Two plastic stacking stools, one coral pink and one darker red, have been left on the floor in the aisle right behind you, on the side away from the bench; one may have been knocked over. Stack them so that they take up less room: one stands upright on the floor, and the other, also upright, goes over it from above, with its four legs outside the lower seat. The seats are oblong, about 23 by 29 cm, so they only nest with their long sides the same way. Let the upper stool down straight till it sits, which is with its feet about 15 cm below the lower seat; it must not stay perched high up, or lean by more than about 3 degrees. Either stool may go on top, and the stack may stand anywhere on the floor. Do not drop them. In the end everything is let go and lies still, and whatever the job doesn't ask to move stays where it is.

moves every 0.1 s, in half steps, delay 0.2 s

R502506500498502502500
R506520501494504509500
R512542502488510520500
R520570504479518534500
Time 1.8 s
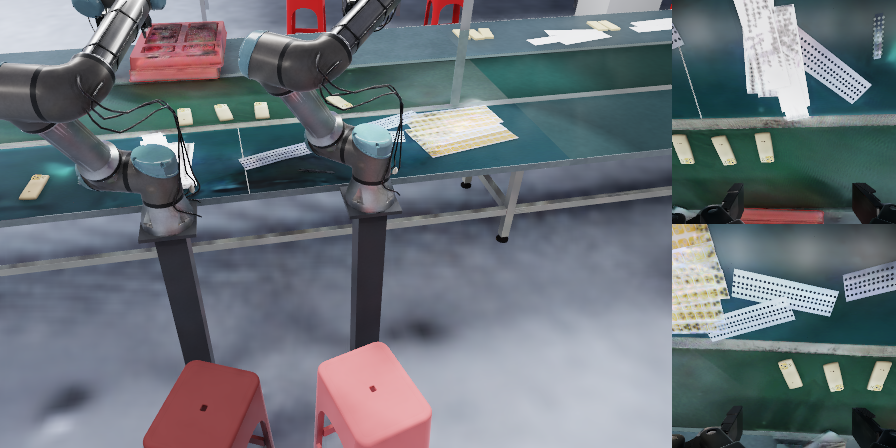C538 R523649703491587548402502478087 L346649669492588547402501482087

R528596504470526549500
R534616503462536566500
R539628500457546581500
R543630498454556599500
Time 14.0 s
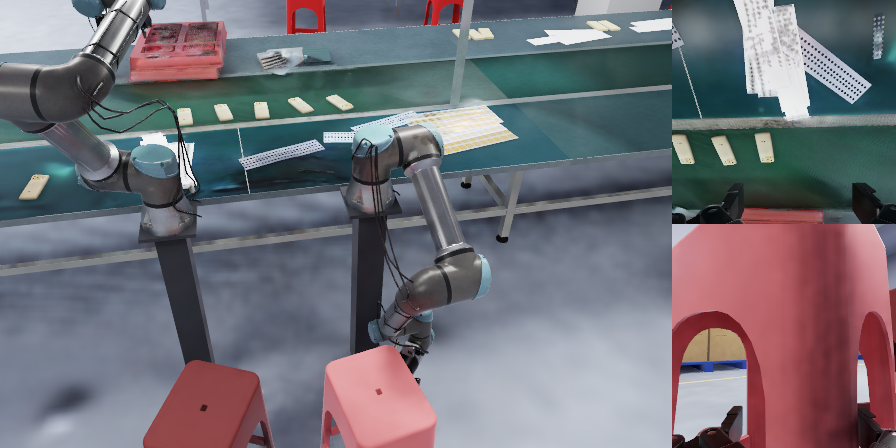C538 R541875514452493413412500548087 L346649669492588547402501482087

R511498498493498503500
R511498498493498503500
R511498498495498503500
R511498498495498503500
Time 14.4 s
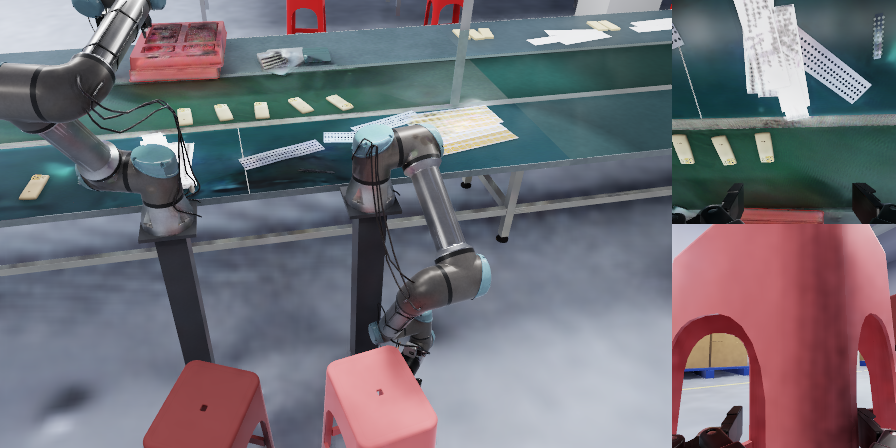C538 R542875514453490413412500548087 L346649669492588547402501482087

R511498498495498503500
R509498498495498503500
R509498498495498503500
R509498498495498503500
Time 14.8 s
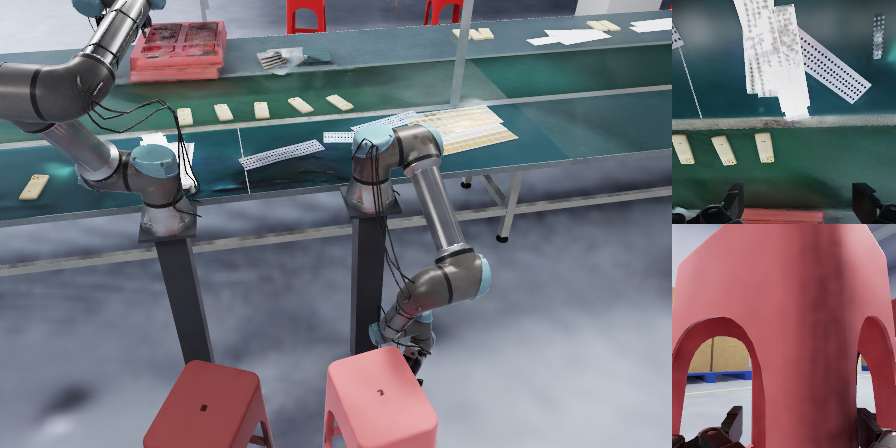C538 R543875514453487412412500547087 L346649669492588547402501482087

R511498498495498503500
R511498498493498503500
R511498498493498503500
R508498500
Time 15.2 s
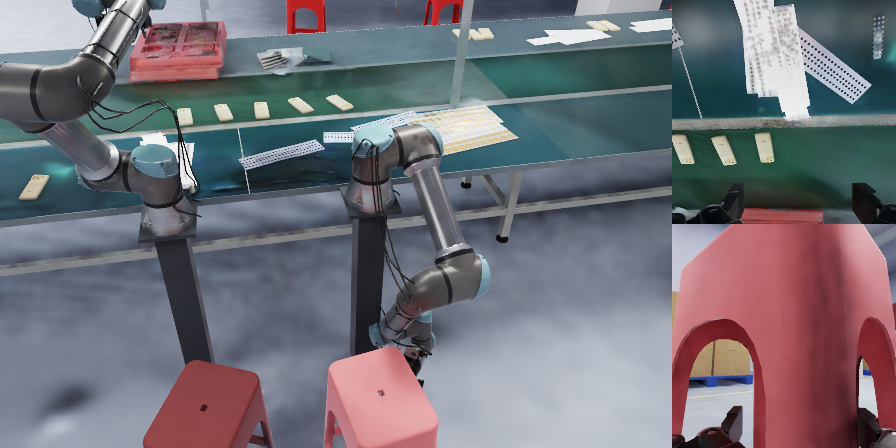C538 R544874514454485412411500546087 L346649669492588547402501482087

R506498499
R504498499
hold
hold
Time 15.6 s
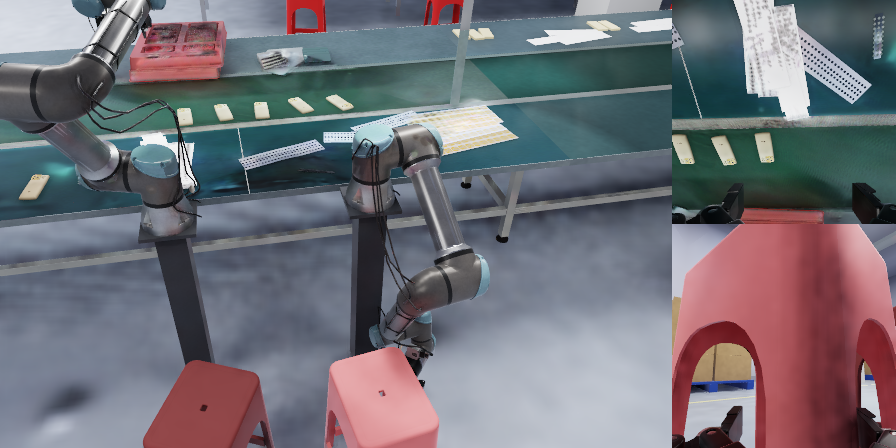C538 R545874513455483413411500546087 L346649669492588547402501482087

hold
R493500496
R483500493502496500500
R476500487
R468500485502494500500
R473500491
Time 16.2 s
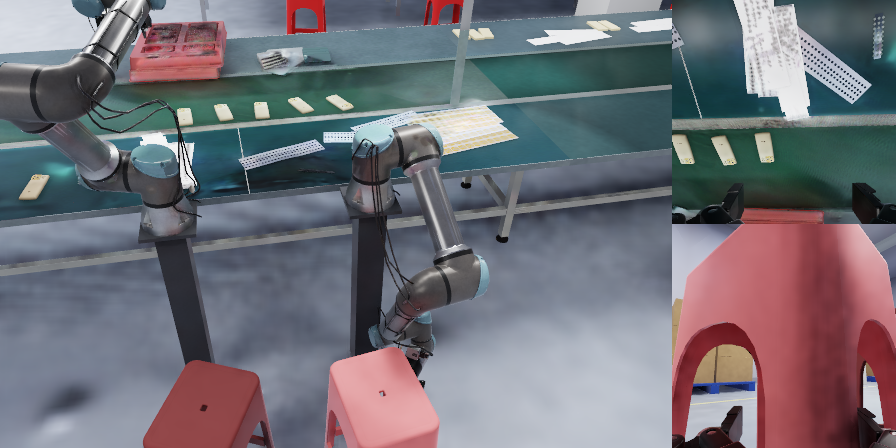C538 R545874513456482412411500545087 L346649669492588547402501482087

R481500494
R488500498502498500460
R492502500500500500460
R496502501500500500460
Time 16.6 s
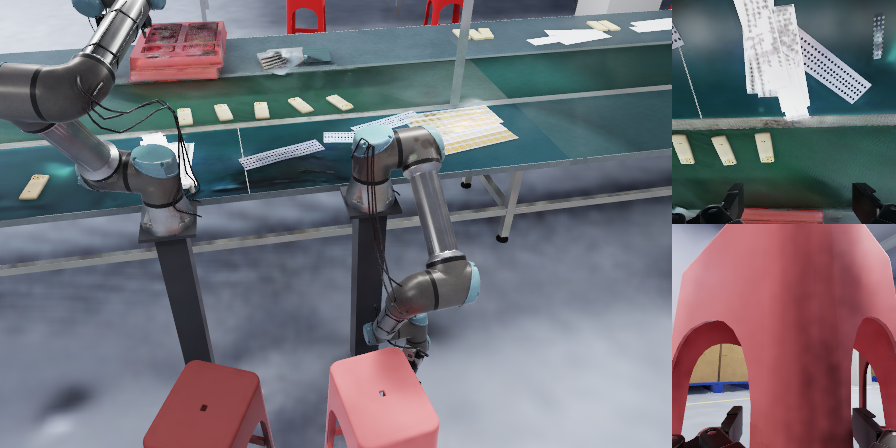C538 R542874511458482411410500543087 L346649669492588547402501482087

R496502501
R498500502500500498460
R498500500500500498460
R498500500500500498460
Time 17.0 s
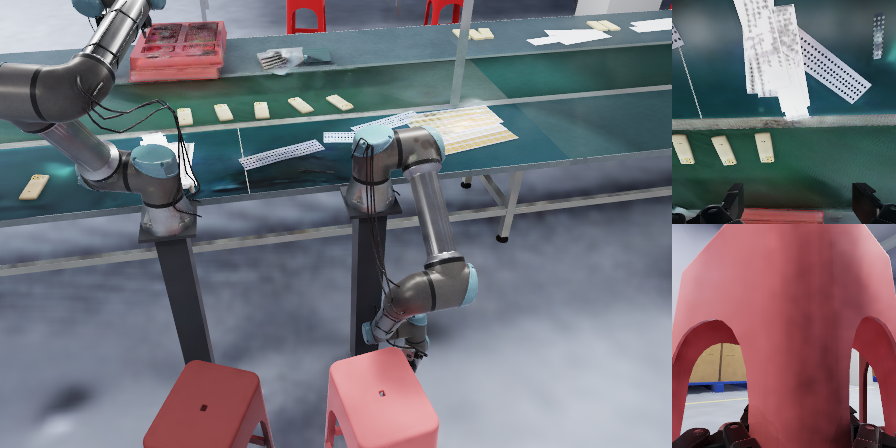C538 R541874511458482411410500543067 L346649669492588547402501482087

R500500500500500500460
hold
hold
hold
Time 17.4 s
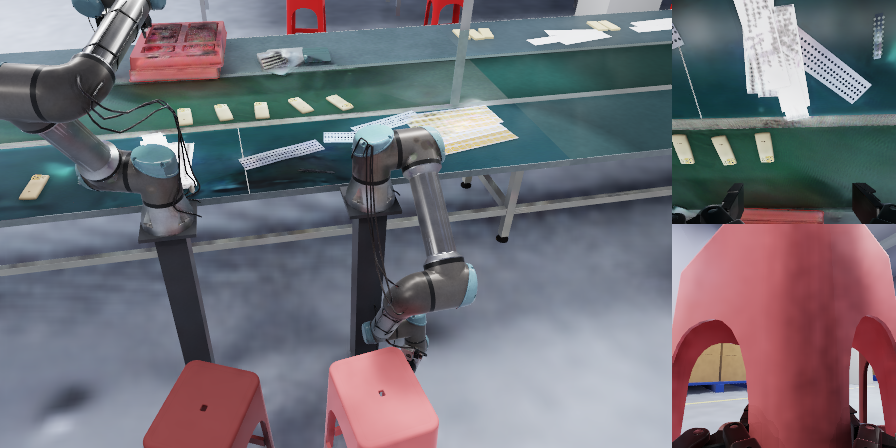C538 R541874511458482411410500543067 L346649669492588547402501482087

hold
R499488494498500502490
R496478489495500503490
R495468485491500504490
R494458480489500506490
R496462481489500504490
R496460479489500504490
R496460479489500504490
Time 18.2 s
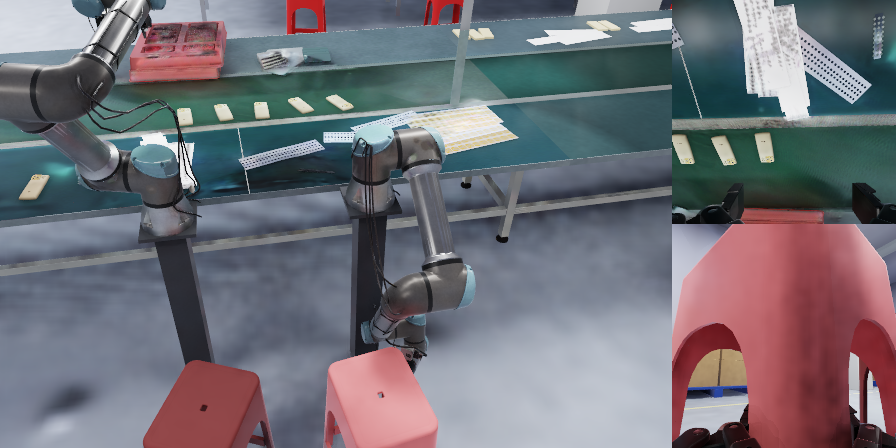C538 R540871510458479412410500543067 L346649669492588547402501482087

R496456479487500505490
R495452476487500505490
R496460481489500506490
R496460479489500506490
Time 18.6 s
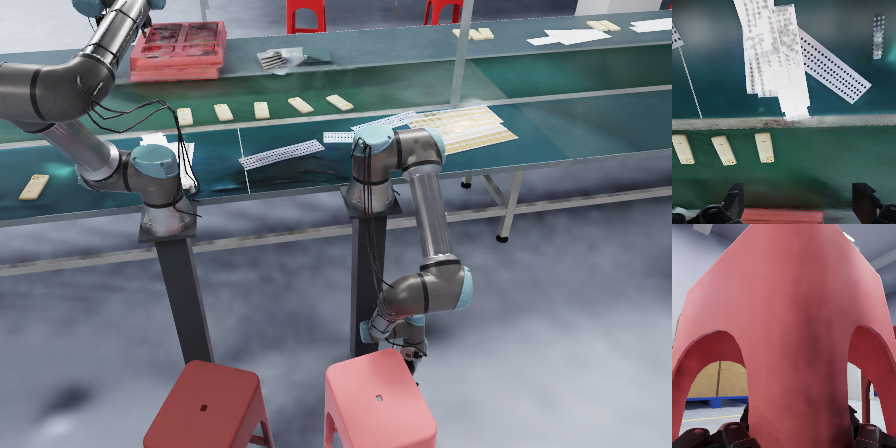C538 R540867508458475413410500543067 L346649669492588547402501482087

R496458479487500505490
R496456477487500505490
R495452476485500505490
R496460481487500504490
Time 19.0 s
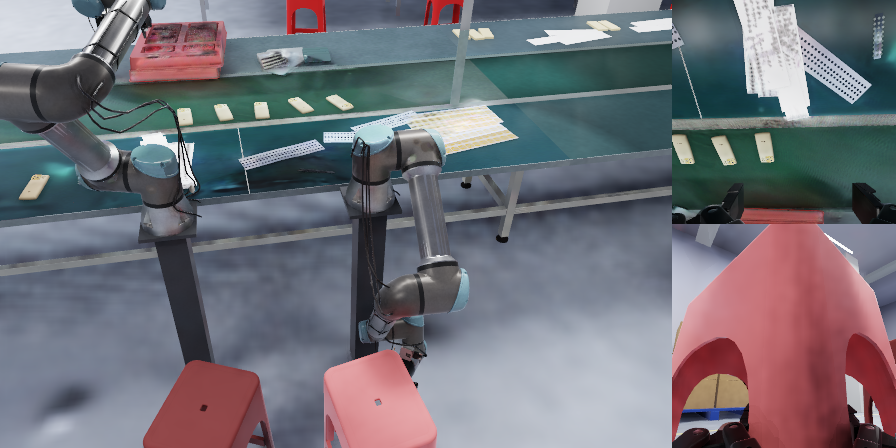C538 R539862506459470414410499543067 L346649669492588547402501482087

R496460481487500504490
R496458479487498505490
R495456476487498505490
R495452476487498505490
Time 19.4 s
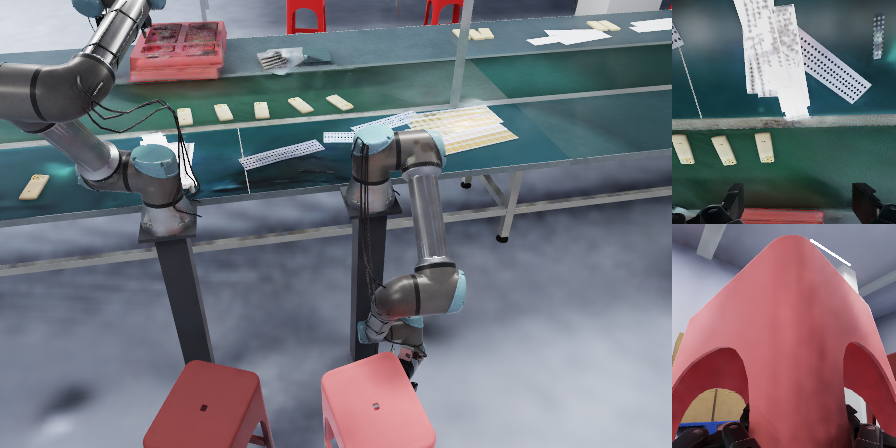C538 R538858504459465416410500543067 L346649669492588547402501482087

R496460481489500504490
R496458481487500505490
R496458479487500505490
R496454477487500505490
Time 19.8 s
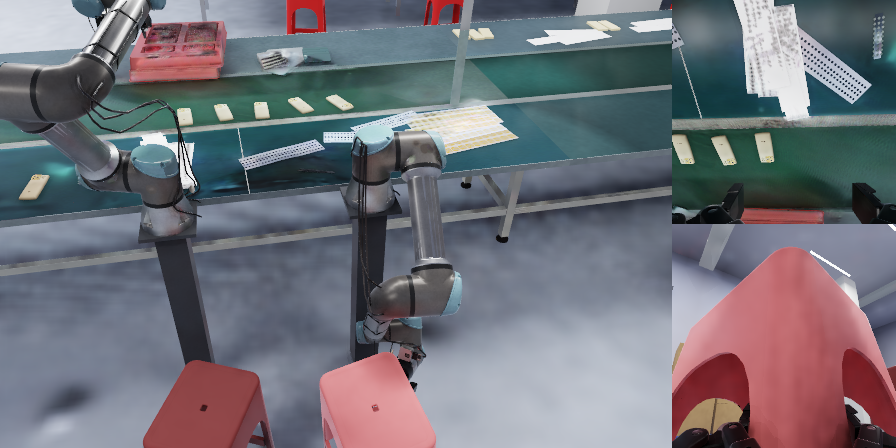C538 R538853502461460417410500543068 L346649669492588547402501482087

R495452474485500505490
R495450474484500507490
R495450474484500507490
R495448476484498507490
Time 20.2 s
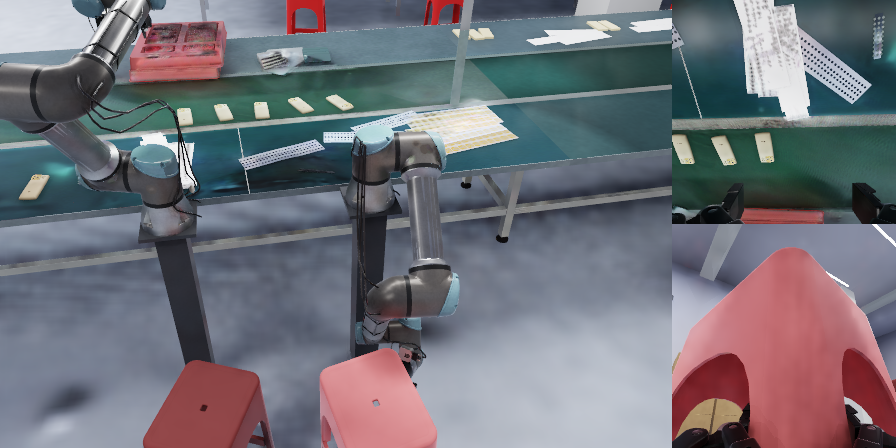C538 R537849499461455419410500543068 L346649669492588547402501482087

R495448476484498507490
R496458481487498505490
R499470485491500502490
R500480490494500501490
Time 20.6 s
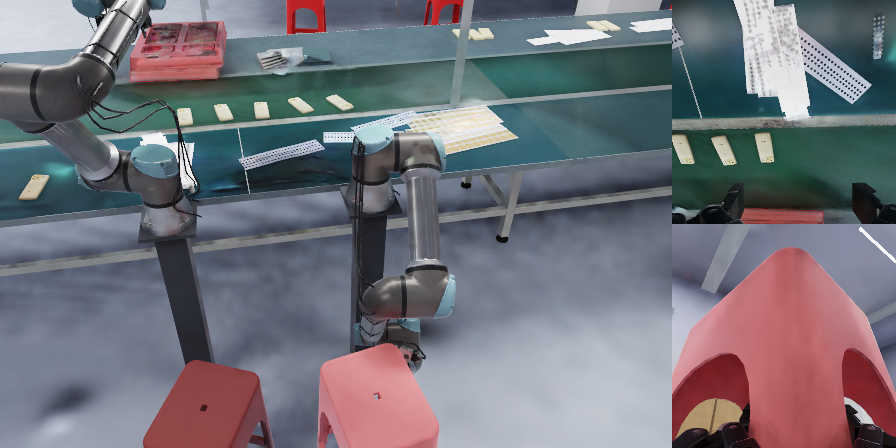C538 R536844497463449422410499543068 L346649669492588547402501482087

R501488494
R501490496
R501492496
R501494496
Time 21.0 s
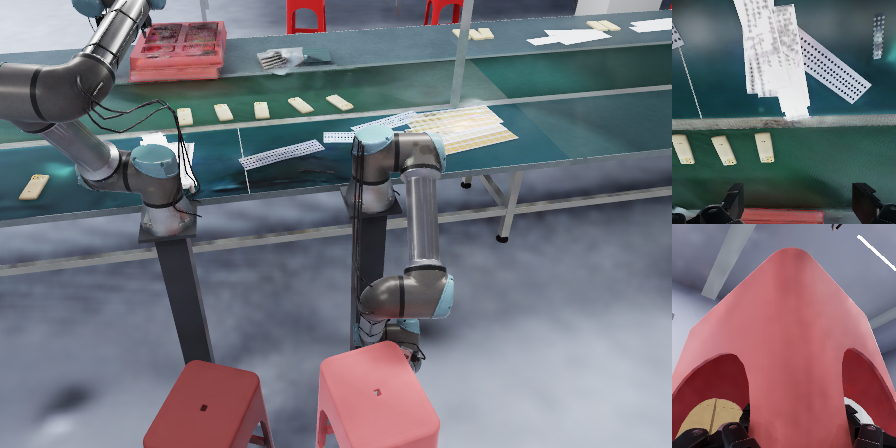C538 R536842496463447423410500543068 L346649669492588547402501482087

R501496496
hold
hold
hold
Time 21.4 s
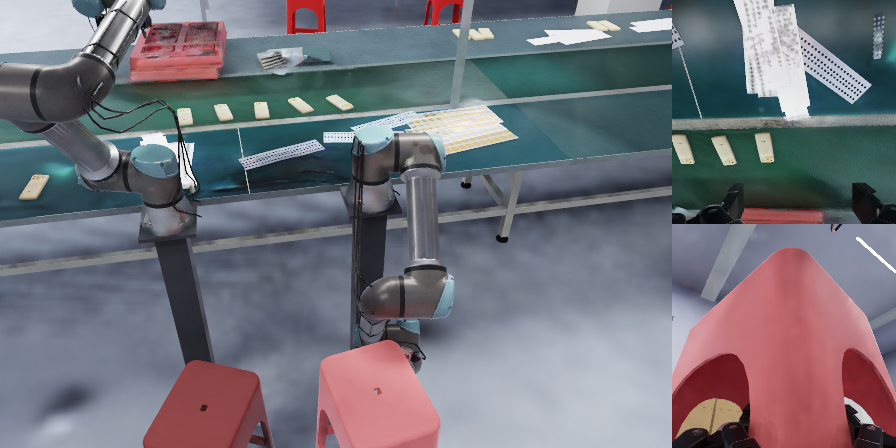C538 R536841496463447424410500543068 L346649669492588547402501482087

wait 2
R499492496
R493466476
R484426450498502502490
R469376420496506501490
R455324397493508503490
R442272384493510503490
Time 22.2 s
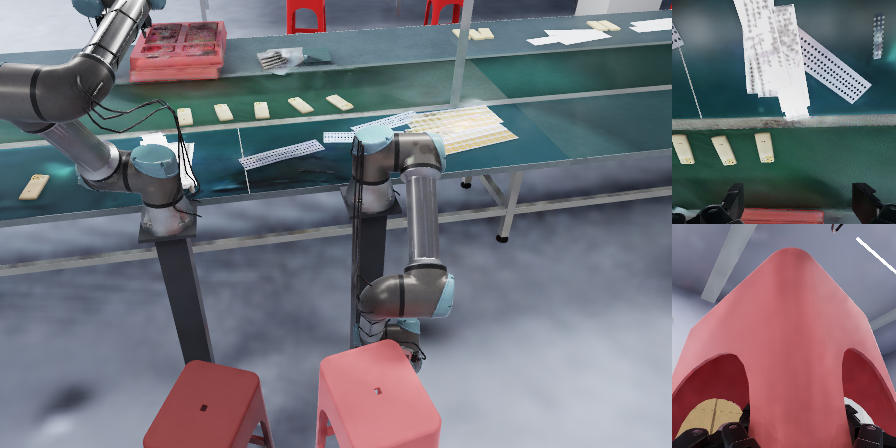C538 R536837493464446424410500543068 L346649669492588547402501482087

R451310409494508501490
R442276415493510503490
R435248426493510503490
R446294446495508503490
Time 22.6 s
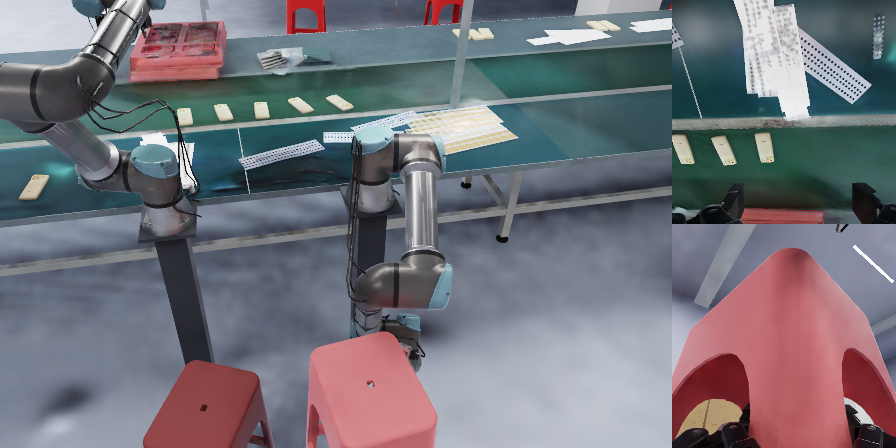C538 R530814480461444427411501546068 L346649669492588547402501482087

R437258457493510503490
R433236476493510503490
R447288487494508501490
R444266505493510503490
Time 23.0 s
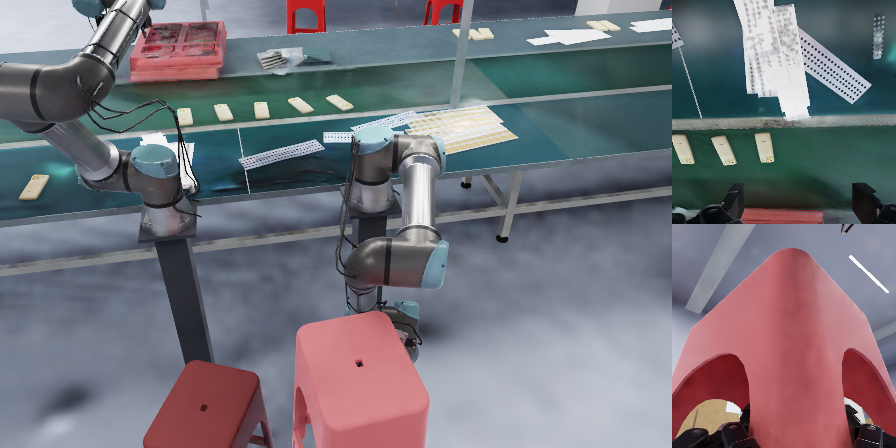C538 R523787472460441430413501549068 L346649669492588547402501482087

R446262524493510503490
R447256540493510503490
R453266552493510503490
R460298555495508503490
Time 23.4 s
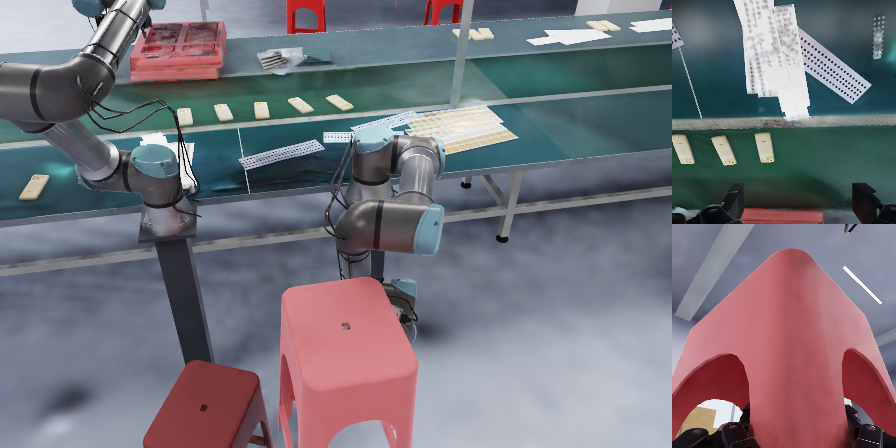C538 R516758471457439433415502553068 L346649669492588547402501482087

R472350549498506502490
R483402535
R489446522
R493472513
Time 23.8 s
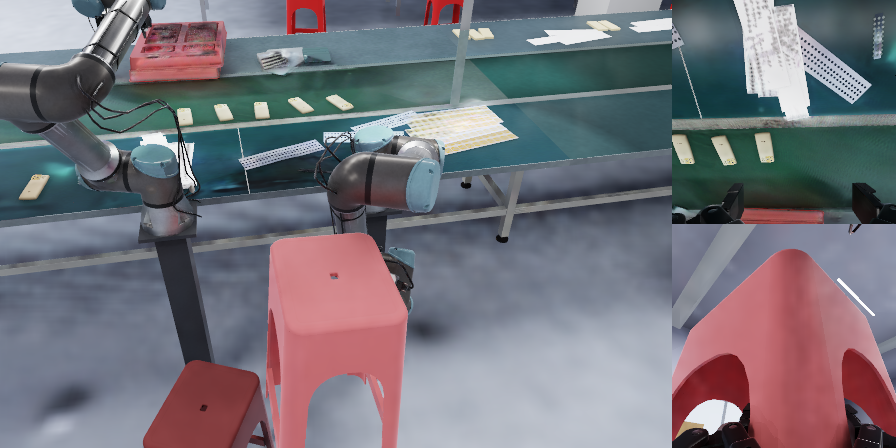C538 R511733477456437436417502555068 L346649669492588547402501482087

R496488507
R497494504
hold
hold
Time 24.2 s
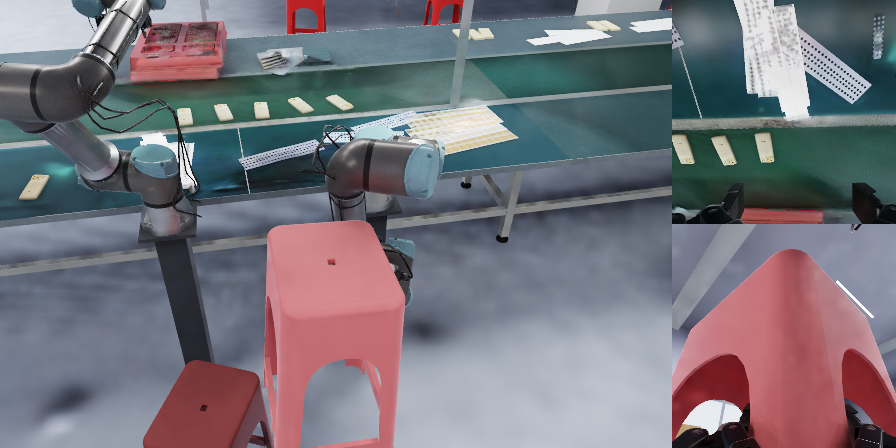C538 R511728479456437437417502556068 L346649669492588547402501482087

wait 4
R480506496500504500490
R427514487502514498490
R349528482507526495490
R261542482512542492490
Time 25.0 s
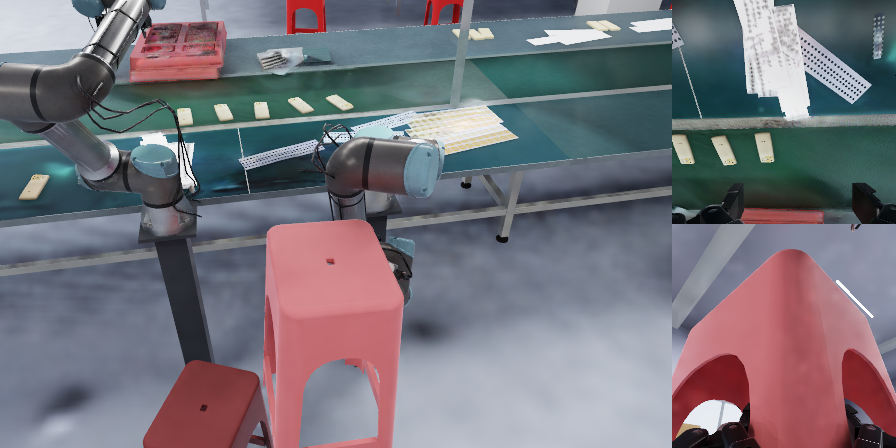C538 R510728479455437437417502556068 L346649669492588547402501482087

R288534488510536492490
R234538504512544490490
R300528509508532491490
R253532530510540490490
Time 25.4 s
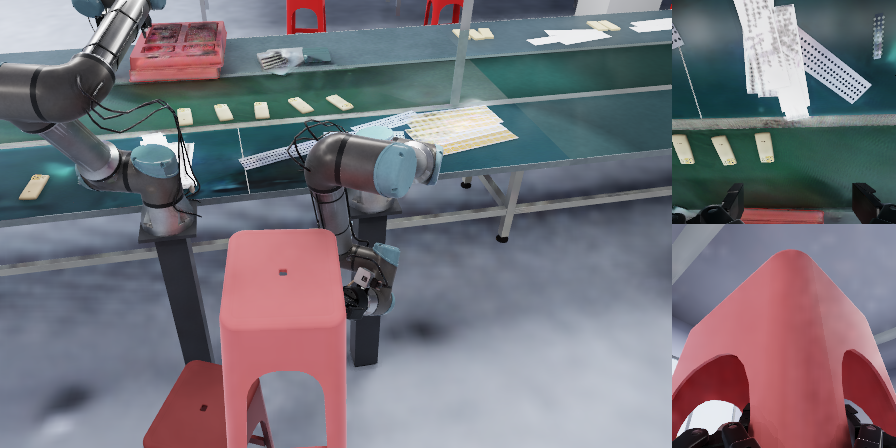C538 R491732477447440440425502566068 L346649669492588547402501482087

R229534551509544487490
R278528549508536489490
R280526560506536489490
R328520555506528491490
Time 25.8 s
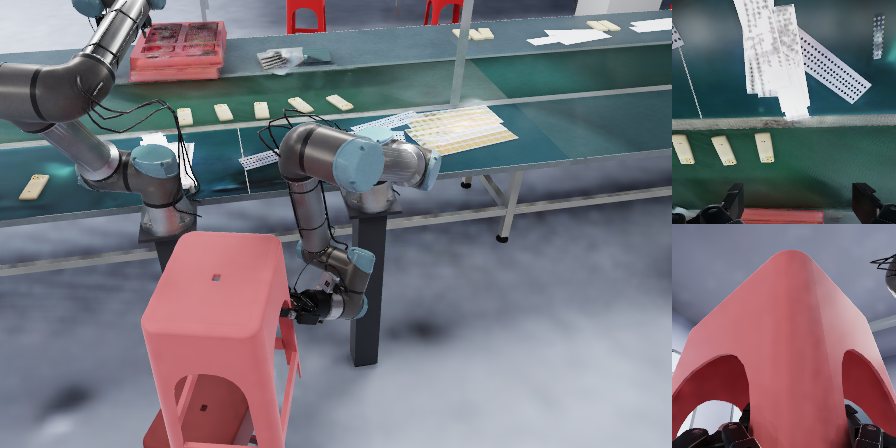C538 R459736480434446448438501578068 L346649669492588547402501482087

R378512541503520495490
R423506527501514496490
R458502514500508498490
R480500506
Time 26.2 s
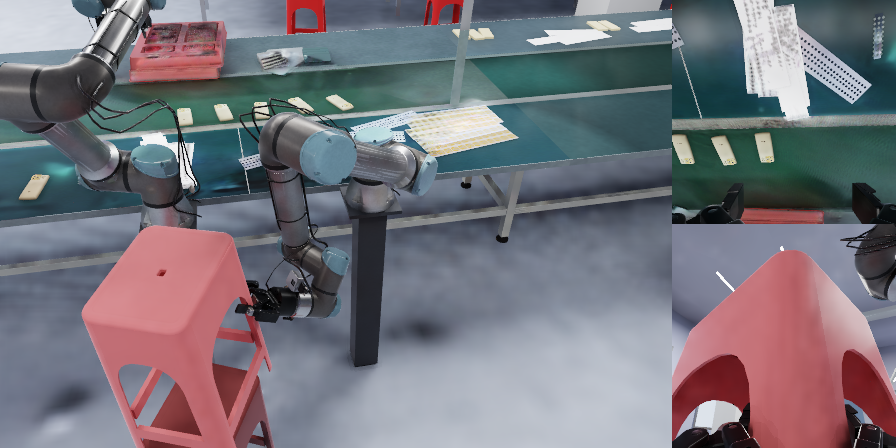C538 R437739486426450456448502586068 L346649669492588547402501482087

R489500504
R496498501
hold
hold
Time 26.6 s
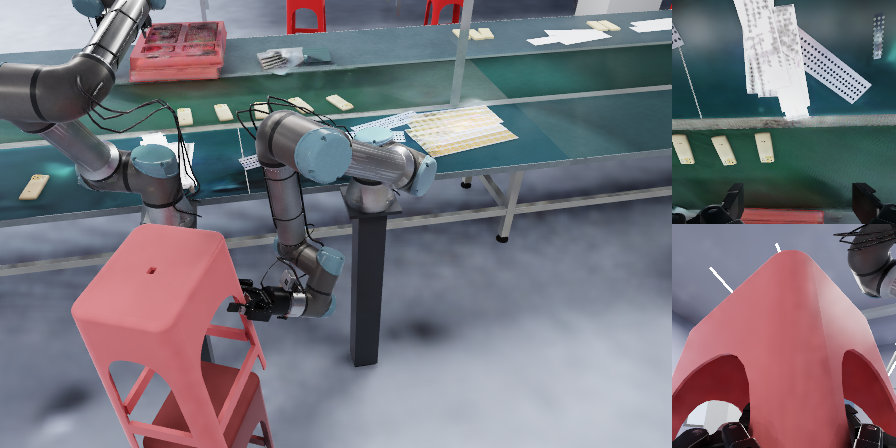C538 R434739488424450458450502587068 L346649669492588547402501482087

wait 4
R502512500
R502524500
R504536501
R504548503
R505552503
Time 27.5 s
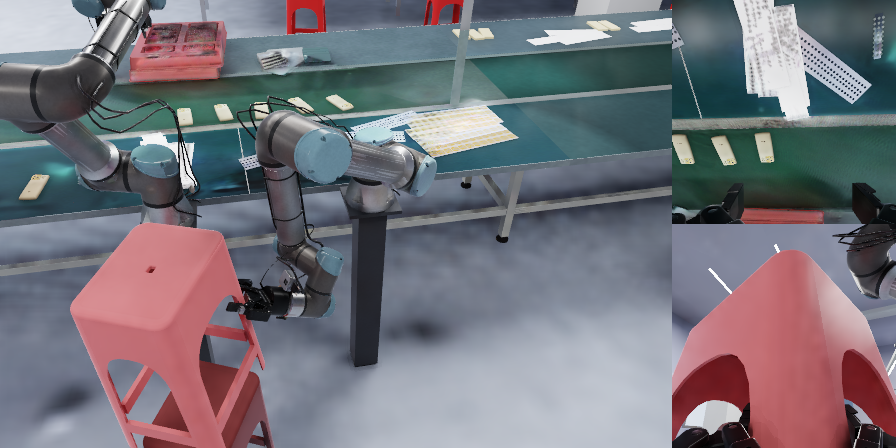C538 R433740488424450458451502587068 L346649669492588547402501482087

R505554503
R504548503
R504548503
R502548502
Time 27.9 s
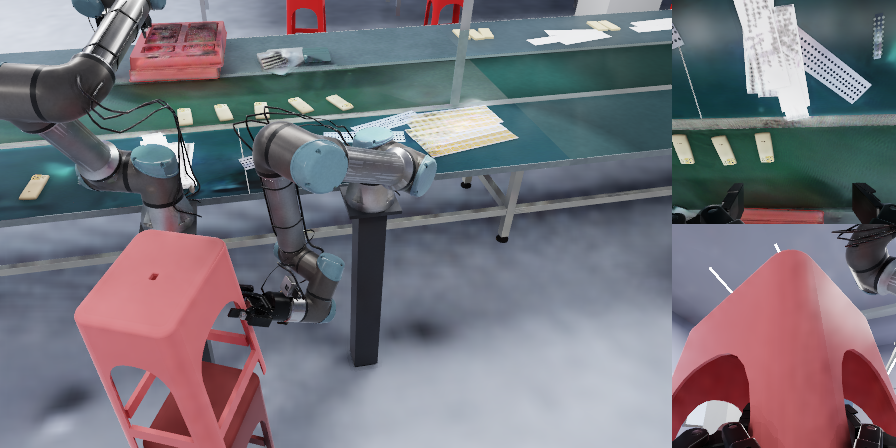C538 R434745488424450458451502587068 L346649669492588547402501482087

R502550502
R502552502
R502552502
R502552502
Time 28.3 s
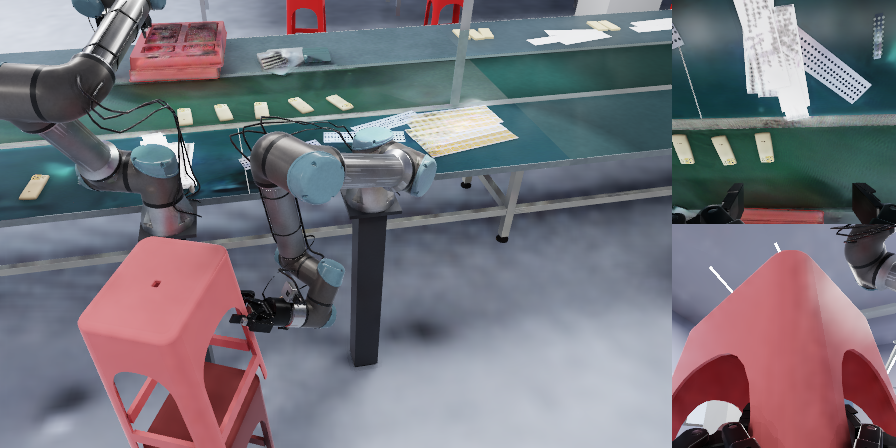C538 R434750488424450458451502587068 L346649669492588547402501482087

R502554502
R500554502
R500554502
R500552502
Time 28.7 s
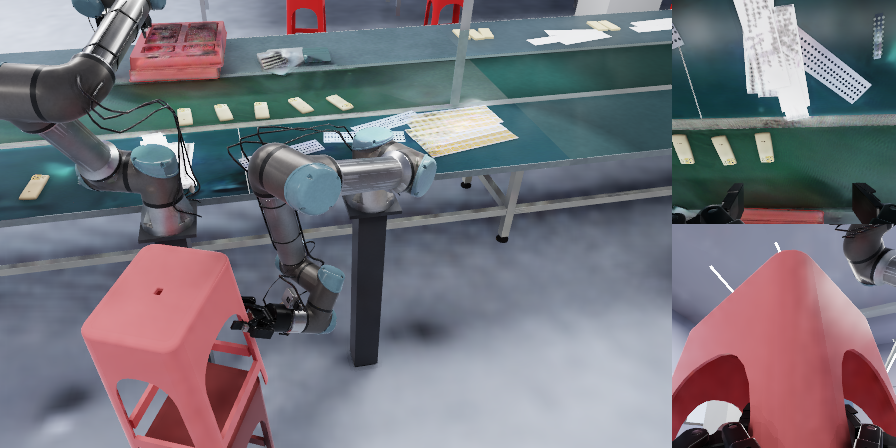C538 R434756488424450458451502587068 L346649669492588547402501482087

R500548502
R502544502
R502540502
R502538502
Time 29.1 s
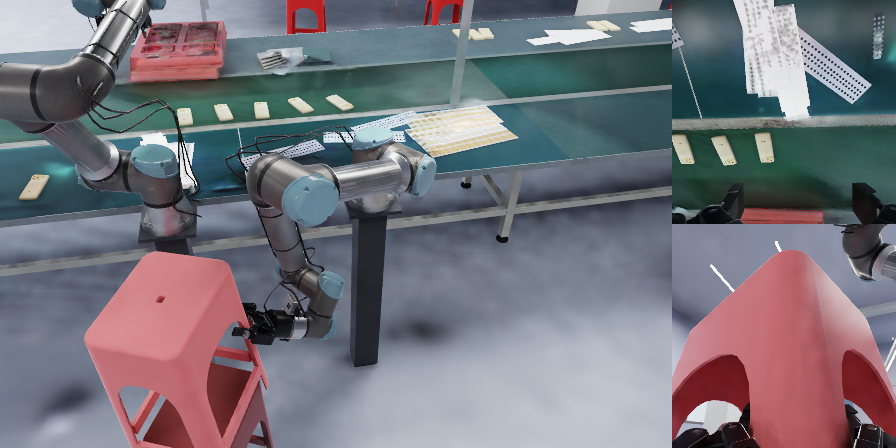C538 R434762488424450458451502587068 L346649669492588547402501482087

R507530506
R511524508
R515518509
R516516509
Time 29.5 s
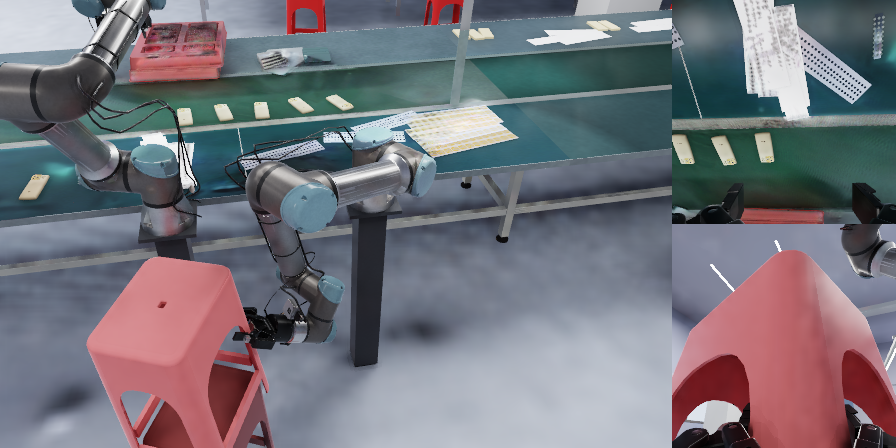C538 R434766488424450458451502587068 L346649669492588547402501482087

R513516509
R509518506
R509522506500498500490
R509528506500498502490
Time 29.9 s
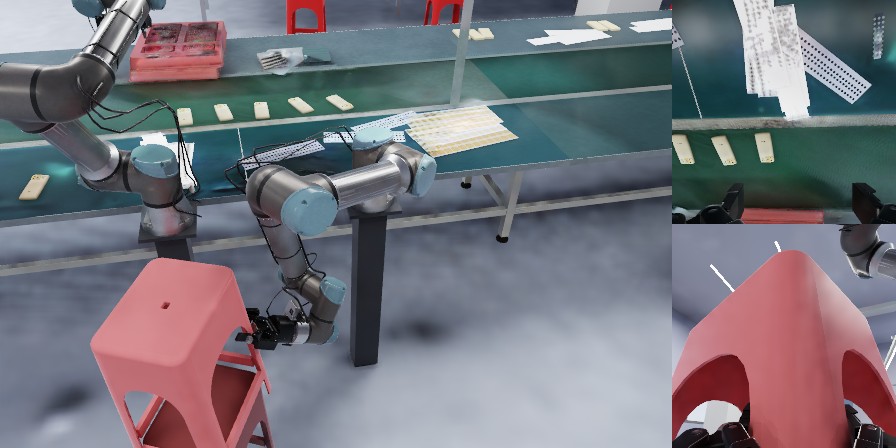C538 R436767489424450458451502587068 L346649669492588547402501482087

R509532506497498504490
R511536506497498505490
R511542506496500507490
R513546507496500507490
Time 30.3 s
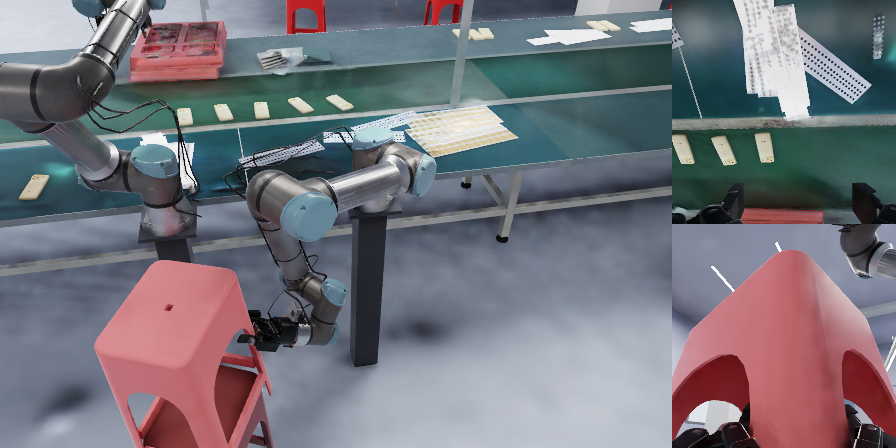C538 R437770489425449458450502587068 L346649669492588547402501482087

R509538506
R509538506
R509538506499500504490
R509538504
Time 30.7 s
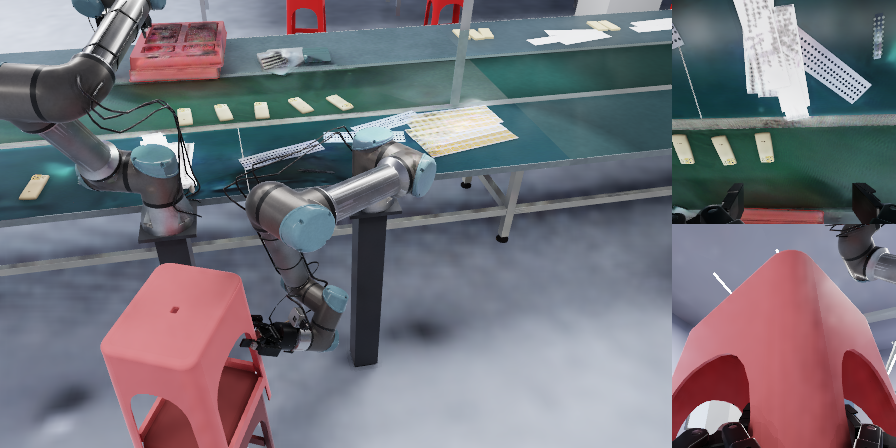C538 R438774490427446459450502587068 L346649669492588547402501482087

R509538504499500504490
R507532504
R505530503
R504530503
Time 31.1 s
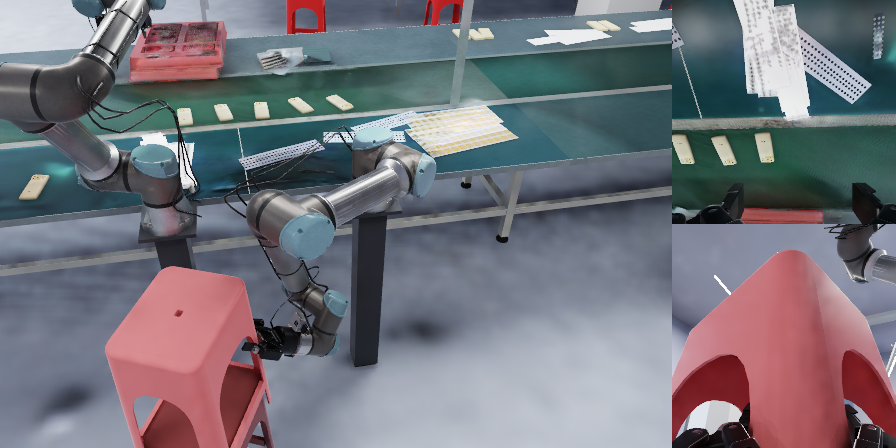C538 R438778490427445459450502587068 L346649669492588547402501482087

R504528503
R502528502
R502526502
R502526502
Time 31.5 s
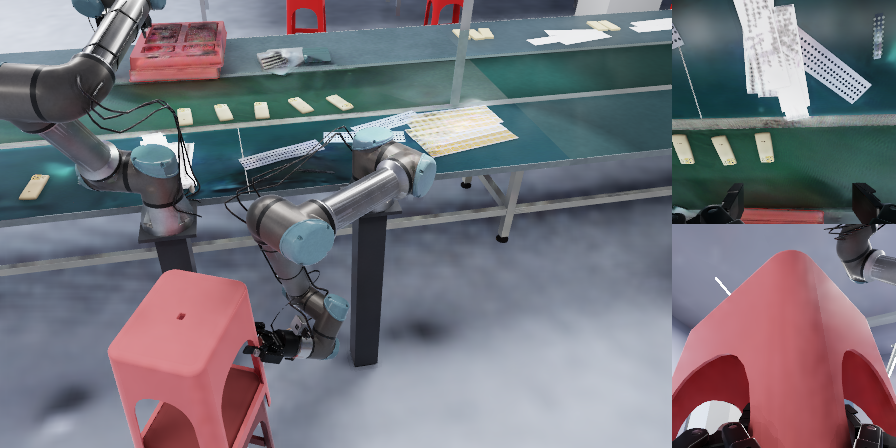C538 R439781490428444459450501587068 L346649669492588547402501482087

R502524502
R502522502
R502520502
R502518502
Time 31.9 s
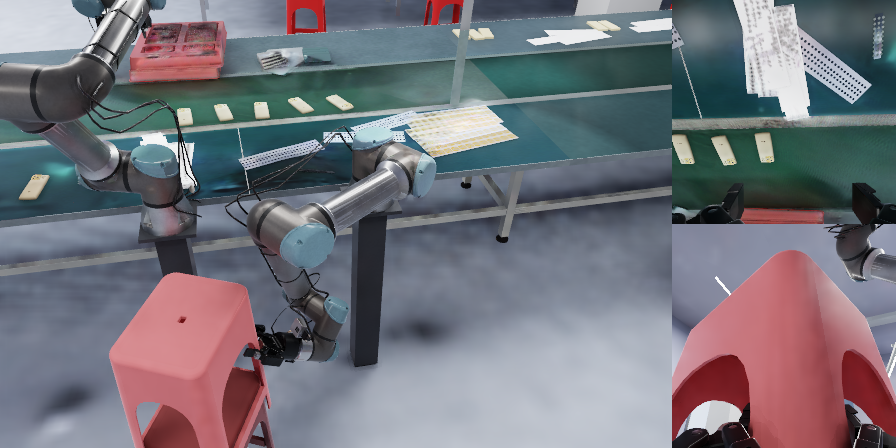C538 R439783490428444459450501587068 L346649669492588547402501482087

R502516502
R502516502
R502514502
R502514502
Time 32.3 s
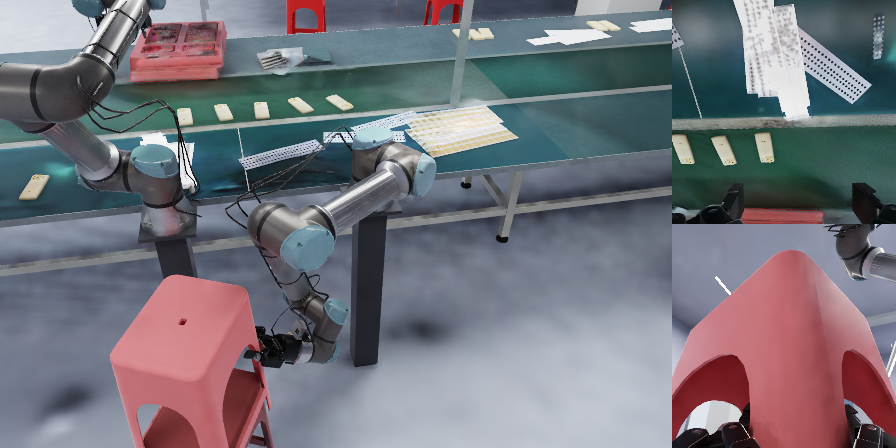C538 R439785490428444459450501587068 L346649669492588547402501482087

R502514502
R502514502
R502512502
R502512502
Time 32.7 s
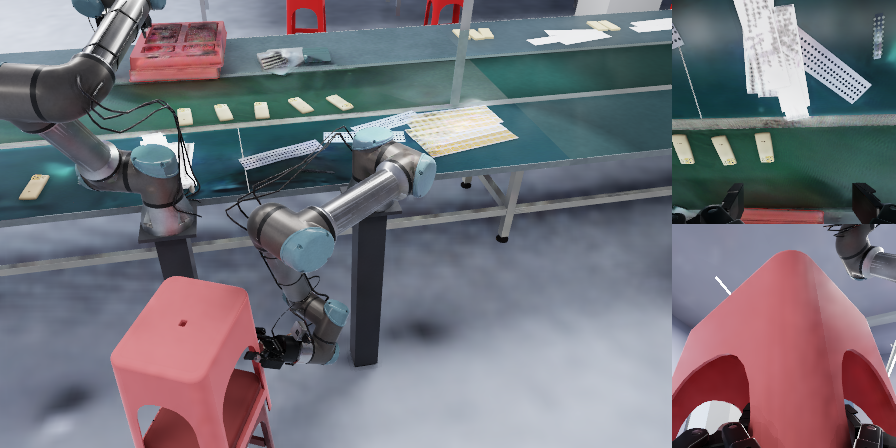C538 R439786490428444459450501587068 L346649669492588547402501482087

R502512502
R502512502
R502514502
R502514502
